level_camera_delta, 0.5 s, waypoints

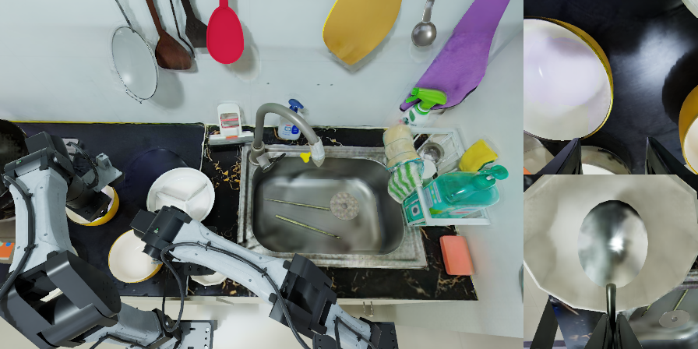R -107 719 121, 20 98 2, -1 -2 100, 6. L -404 690 234, -12 99 5, 85 13 -51, 42. Camera 1003, 1 90 43, 100 -1 0

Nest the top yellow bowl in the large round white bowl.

R498504503502499499494 L500500500500500500501
